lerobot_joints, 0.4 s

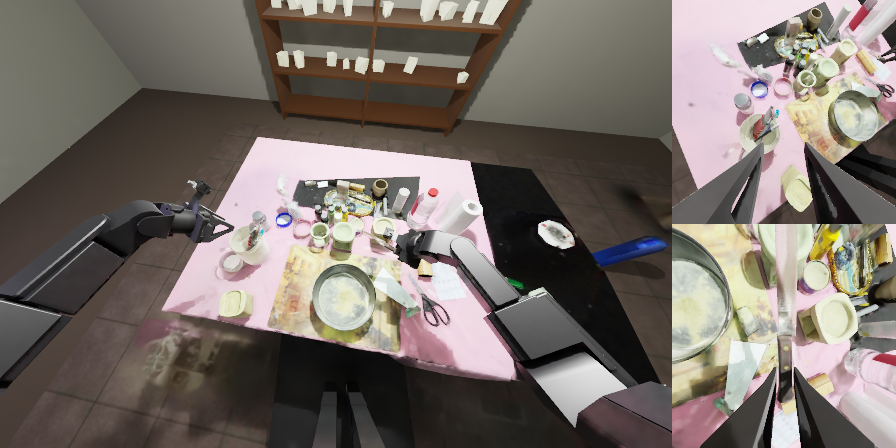R joints -7 24 22 -83 -3 42 47, 473 -181 154, 30 25 -92, 88 -44 17, 19. L joints 6 -52 -18 88 59 -29 -48, 494 331 294, 37 -47 -80, -60 -78 18, 45. Torso joints 0. Base. Camera 219 24 776, 50 0 -87, 0 -100 0
{"right_j1.pos": -6.5, "right_j2.pos": 24.0, "right_j3.pos": 22.5, "right_j4.pos": -82.7, "right_j5.pos": -2.7, "right_j6.pos": 42.2, "right_j7.pos": 46.6, "right_grip.pos": 19, "left_j1.pos": 5.5, "left_j2.pos": -52.4, "left_j3.pos": -18.2, "left_j4.pos": 87.6, "left_j5.pos": 58.5, "left_j6.pos": -29.5, "left_j7.pos": -48.3, "left_grip.pos": 45, "t1.pos": 0.0, "forward.pos": 0.0, "left.pos": 0.0, "turn_left.pos": 0.0}

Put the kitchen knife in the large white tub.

{"right_j1.pos": -3.1, "right_j2.pos": 23.9, "right_j3.pos": 21.8, "right_j4.pos": -86.0, "right_j5.pos": -2.7, "right_j6.pos": 39.6, "right_j7.pos": 43.7, "right_grip.pos": 0, "left_j1.pos": 3.8, "left_j2.pos": -51.4, "left_j3.pos": -17.9, "left_j4.pos": 95.4, "left_j5.pos": 62.2, "left_j6.pos": -21.6, "left_j7.pos": -52.6, "left_grip.pos": 45, "t1.pos": 0.0, "forward.pos": 0.0, "left.pos": 0.0, "turn_left.pos": 0.0}
